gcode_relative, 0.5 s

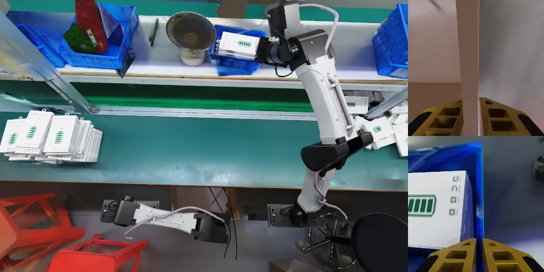R 488 -147 304, 67 2 -74, -13 -98 -14, 3. L -37 27 -407, 0 -3 -100, -99 -11 0, 5. Camera -15 51 823, 37 -1 -93, 2 -100 2

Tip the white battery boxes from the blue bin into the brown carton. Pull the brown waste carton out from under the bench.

T1 G91 G1 X-7.3 Y-27.9 Z17.2 A0.2 B-0.2 C0.3 S0.0
T2 G91 G1 X-98.7 Y3.1 Z-0.3 A-0.5 B-0.6 C-4.2 S0.0
